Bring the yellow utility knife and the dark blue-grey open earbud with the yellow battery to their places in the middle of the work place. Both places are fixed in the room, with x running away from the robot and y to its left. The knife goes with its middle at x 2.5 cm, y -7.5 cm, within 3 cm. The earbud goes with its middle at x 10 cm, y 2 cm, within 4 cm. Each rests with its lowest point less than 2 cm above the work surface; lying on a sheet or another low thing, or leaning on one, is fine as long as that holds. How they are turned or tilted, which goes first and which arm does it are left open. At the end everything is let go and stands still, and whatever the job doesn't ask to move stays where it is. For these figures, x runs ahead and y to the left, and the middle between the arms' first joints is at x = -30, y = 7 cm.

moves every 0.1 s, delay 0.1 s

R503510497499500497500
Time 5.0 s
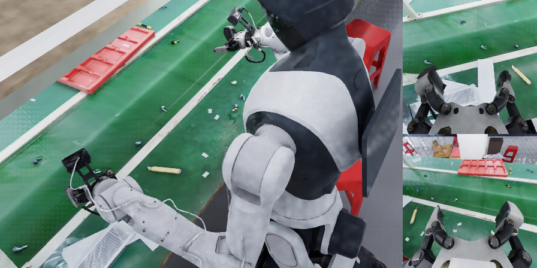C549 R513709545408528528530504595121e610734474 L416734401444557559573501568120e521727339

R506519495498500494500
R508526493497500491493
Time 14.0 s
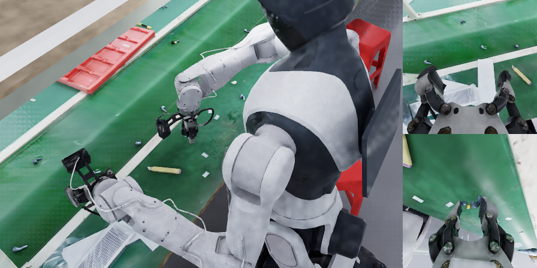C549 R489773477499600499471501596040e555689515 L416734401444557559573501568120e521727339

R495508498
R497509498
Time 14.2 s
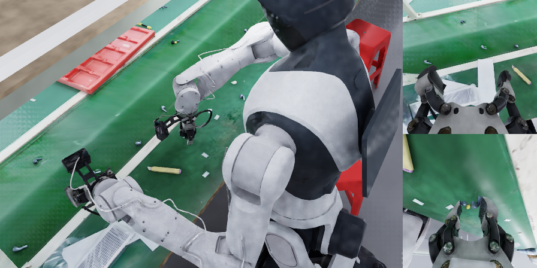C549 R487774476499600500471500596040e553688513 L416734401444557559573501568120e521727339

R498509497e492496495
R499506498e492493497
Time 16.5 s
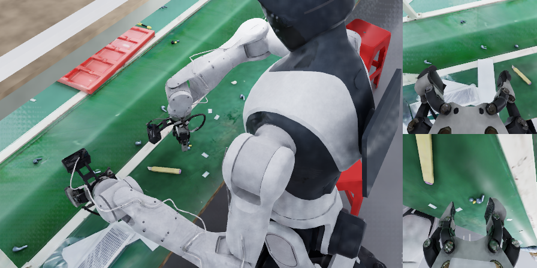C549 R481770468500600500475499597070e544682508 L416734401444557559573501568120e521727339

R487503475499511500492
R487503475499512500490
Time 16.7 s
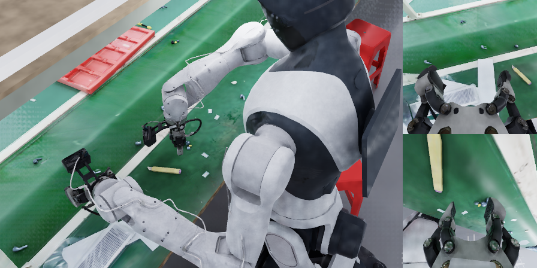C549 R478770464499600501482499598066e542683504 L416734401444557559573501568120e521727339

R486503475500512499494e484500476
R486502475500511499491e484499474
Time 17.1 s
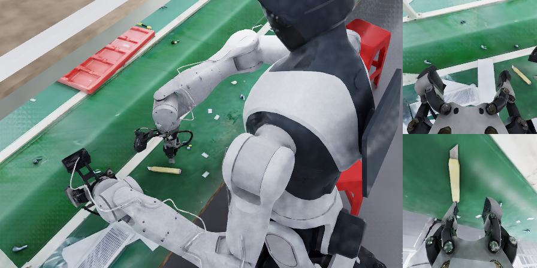C549 R473771454500600501499499600055e536684494 L416734401444557559573501568120e521727339

R494502487499505500500
R494502489499505500500
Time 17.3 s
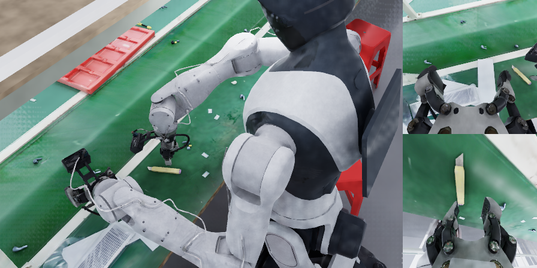C549 R471771452499600501503499600053e534685491 L416734401444557559573501568120e521727339

R494502489500505500500
R496502490500504499500
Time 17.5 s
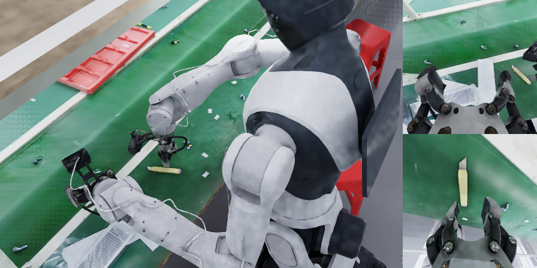C549 R470771450499600500507500600053e534685489 L416734401444557559573501568120e521727339

R498502493
R498501494499502500500
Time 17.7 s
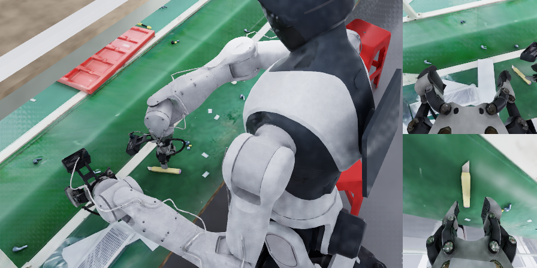C549 R468771448500600501509499600053e533685487 L416734401444557559573501568120e521727339

R498501493e496496494
R497501492500502500500e495496491
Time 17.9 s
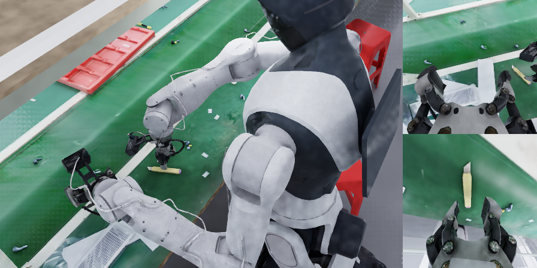C549 R468772447500600500510500599053e532685485 L416734401444557559573501568120e521727339

R496501496
R498501498
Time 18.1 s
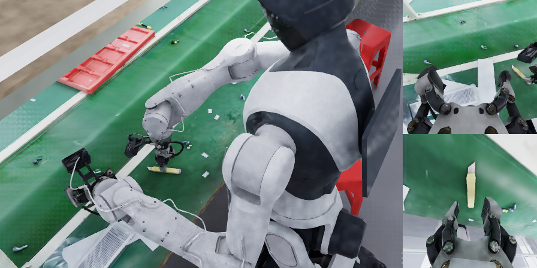C549 R468772445500600500511500599053e532685484 L416734401444557559573501568120e521727339

hold
hold
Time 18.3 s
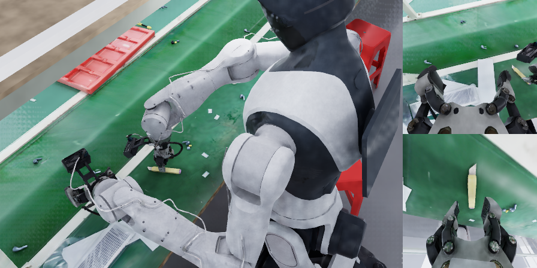C549 R467772445499600500511500599053e531684483 L416734401444557559573501568120e521727339

hold
R502507501
R502514502
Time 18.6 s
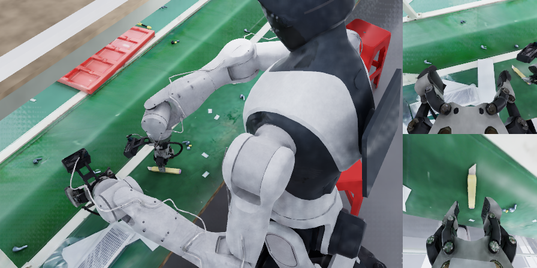C549 R467772445499600500511500599053e531685483 L416734401444557559573501568120e521727339

R503517502
R503516501
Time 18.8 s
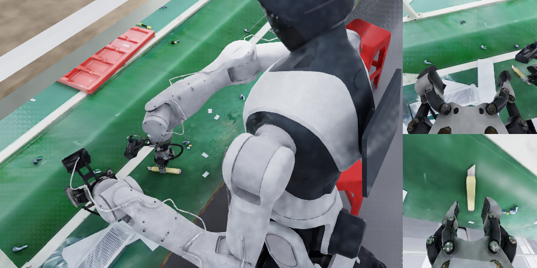C549 R467775446499600500512500599053e532686483 L416734401444557559573501568120e521727339

R502513500499500499485
R501510500500500499485
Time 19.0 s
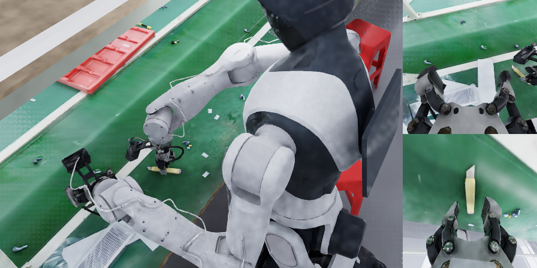C549 R468778446500600500512500599050e532688482 L416734401444557559573501568120e521727339

R501506500500500500460
R501502499500500500461
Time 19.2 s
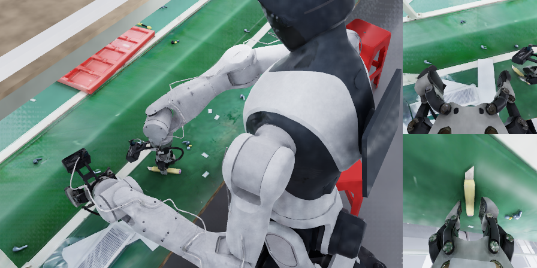C549 R468779446500600500512500599034e532689481 L416734401444557559573501568120e521727339

R501501499500500500474
R500500499500500500484
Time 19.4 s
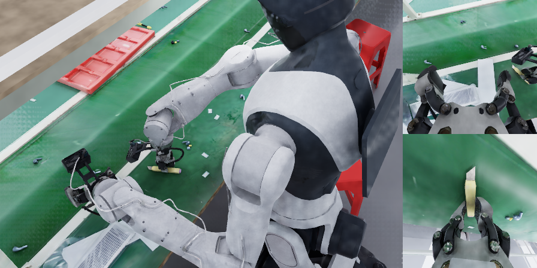C549 R468780446500600500512500599018e532689481 L416734401444557559573501568120e521727339

R500500499500499500484
R500500499500499500484
R501494500
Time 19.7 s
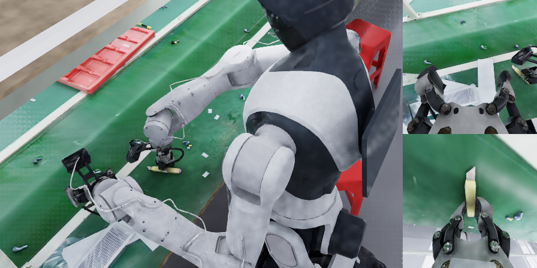C549 R468780446500600500512500599018e532689481 L416734401444557559573501568120e521727339

R500487500
R502479503
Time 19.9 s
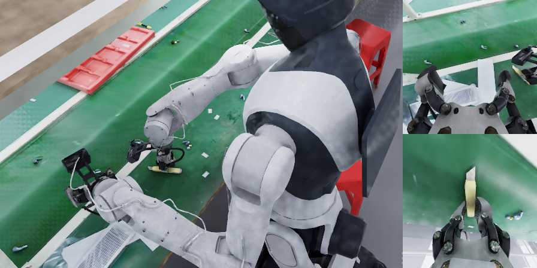C549 R468779446500600501511499599018e532688482 L416734401444557559573501568120e521727339

R505475505
R503484504
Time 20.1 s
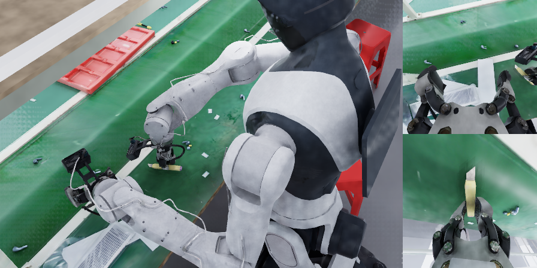C549 R469775447500600501512499599018e532686484 L416734401444557559573501568120e521727339

R500493501
hold
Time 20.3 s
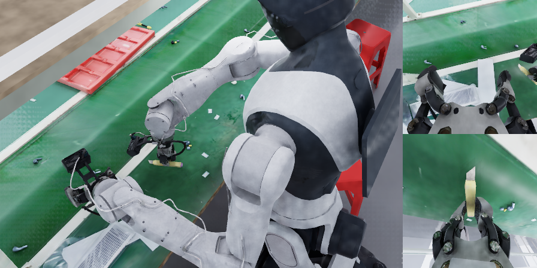C549 R470772447500600501511499599018e533685486 L416734401444557559573501568120e521727339

hold
hold
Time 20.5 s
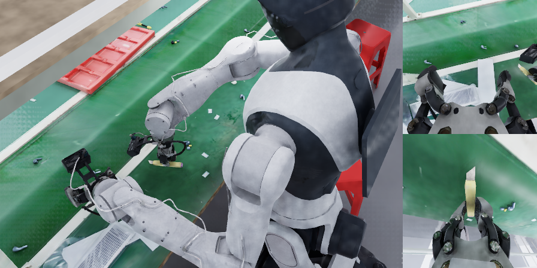C549 R470772447500600501511499599018e533685487 L416734401444557559573501568120e521727339

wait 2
R507500506
R515500512
R519500517
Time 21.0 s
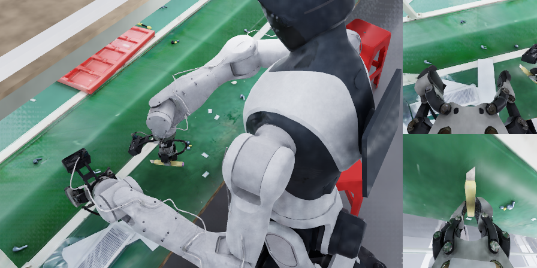C549 R472772449500600500511500599018e534684489 L416734401444557559573501568120e521727339

R520499517500498500490
R521500517
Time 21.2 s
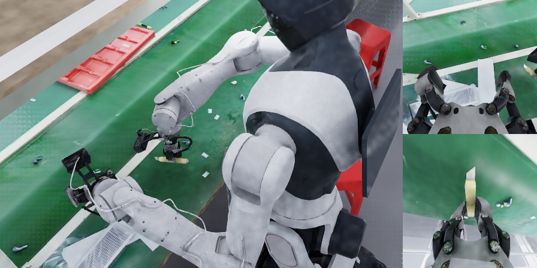C549 R476772452500600500511500599018e536684495 L416734401444557559573501568120e521727339

R520500518500498501490
R521500518500497501490
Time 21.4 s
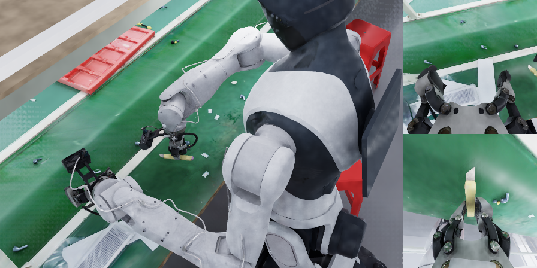C549 R480772455500600500510500600018e539684500 L416734401444557559573501568120e521727339

R521500518500497500490
R521500518500496500490
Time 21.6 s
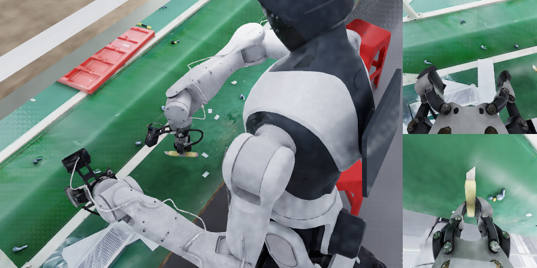C549 R484772459500600500508500600018e543683505 L416734401444557559573501568120e521727339

R520500518500496501490
R521500518501496501490
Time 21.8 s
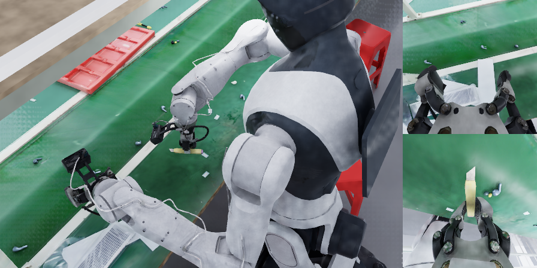C549 R489772462500600500506500600018e546683509 L416734401444557559573501568120e521727339

R521500518501496500490
R521500518500497500490
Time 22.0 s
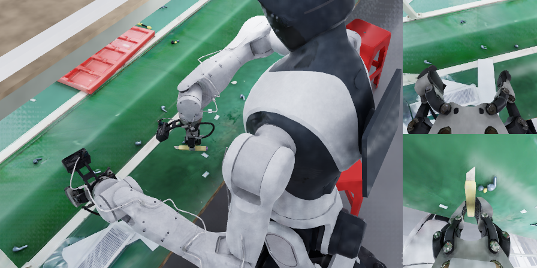C549 R493771466500600500503500600018e550682513 L416734401444557559573501568120e521727339

R521500518500497500490
R521500518500496500490
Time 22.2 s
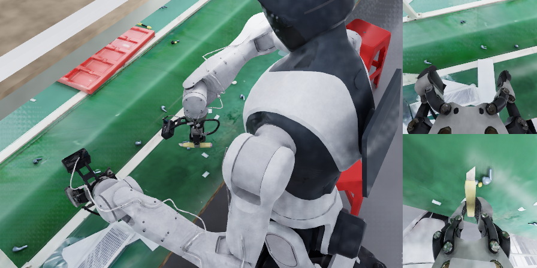C549 R497771470500600500501500600018e553681517 L416734401444557559573501568120e521727339

R521500518500496500490
R521500518
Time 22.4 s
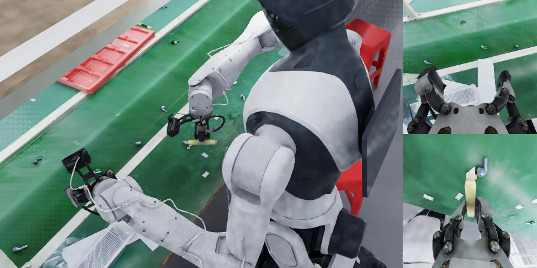C549 R502771473500600500498500600018e557680520 L416734401444557559573501568120e521727339

R521500518500498501490
R521501517500497501490
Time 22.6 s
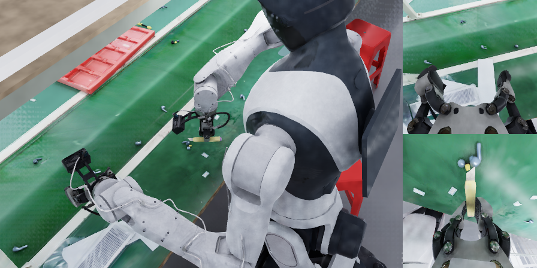C549 R506771477500600500497500600018e562679523 L416734401444557559573501568120e521727339

R521501518
R519503516
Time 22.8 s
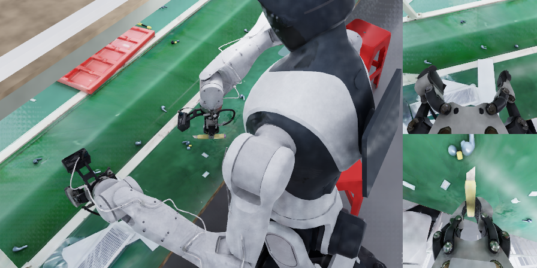C549 R510771480500600500495500600018e566678526 L416734401444557559573501568120e521727339

R516506513e520505507
R513506510e516507505
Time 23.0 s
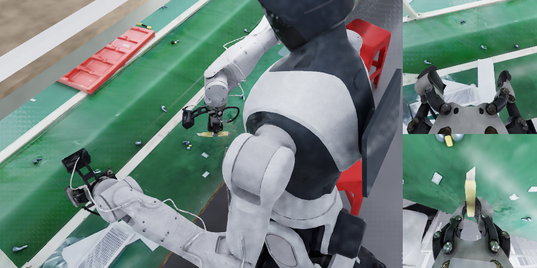C549 R514772484499600500495500600018e570677528 L416734401444557559573501568120e521727339

R510509504
R505510502
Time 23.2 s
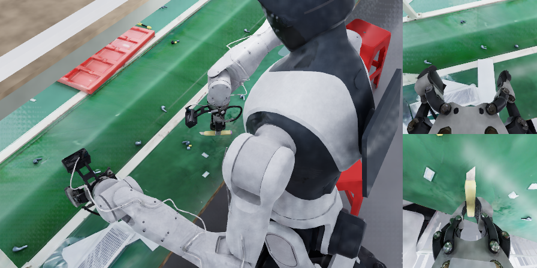C549 R516773486499600500495500600018e573679528 L416734401444557559573501568120e521727339

R503510501
R503510503
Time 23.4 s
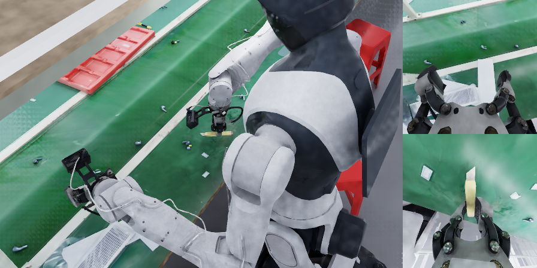C549 R516775486499600500495500600018e574679529 L416734401444557559573501568120e521727339

R502507502
R502507501
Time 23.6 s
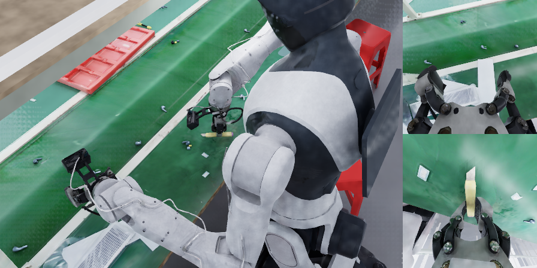C549 R517776486500600500495500600018e574680528 L416734401444557559573501568120e521727339

R501508500
R501509500
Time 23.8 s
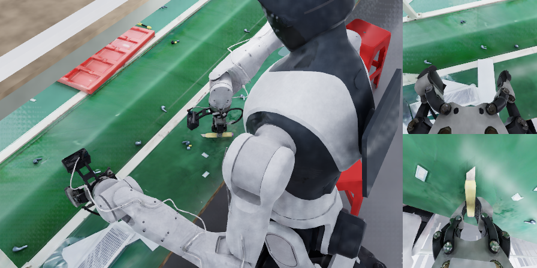C549 R517777486499600500495500600018e574680528 L416734401444557559573501568120e521727339

R500506500
R500503500
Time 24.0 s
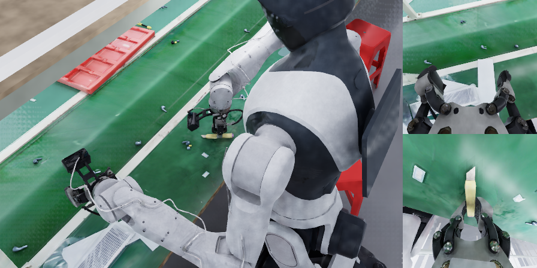C549 R517778486500600500495500600018e574681528 L416734401444557559573501568120e521727339

R500502500
R500502500
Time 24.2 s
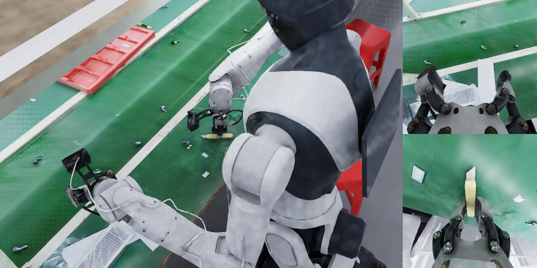C549 R517778486500600500495500600018e574681528 L416734401444557559573501568120e521727339

R500502500
R500502500
hold
R500501500500499500532
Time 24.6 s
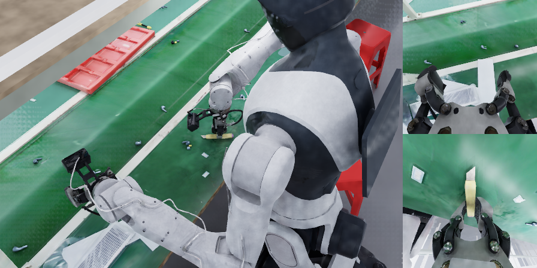C549 R517779486500600500495500600018e574681528 L416734401444557559573501568120e521727339

R500500500500499500532
R500499500500500500526
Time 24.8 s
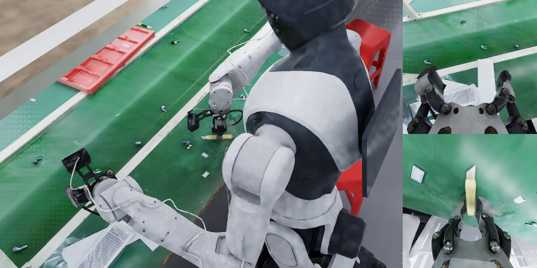C549 R517779486500600500494500600032e574681528 L416734401444557559573501568120e521727339

R500498500500500500507
R500487500
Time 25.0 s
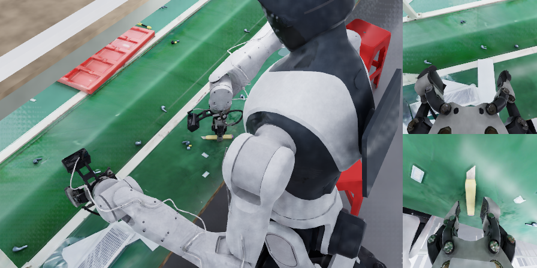C549 R517779486500600500494500600048e574681528 L416734401444557559573501568120e521727339

R501477500
R504466505500500501540
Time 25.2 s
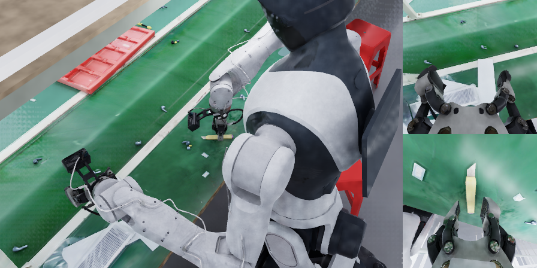C549 R518776486500600500494500600048e575680529 L416734401444557559573501568120e521727339

R510460510500500500540
R511465513500500500540
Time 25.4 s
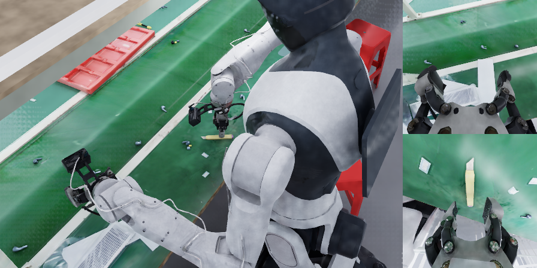C549 R519770487500600500494500600069e577676530 L416734401444557559573501568120e521727339

R510472512500500501540
R507485506500500501530
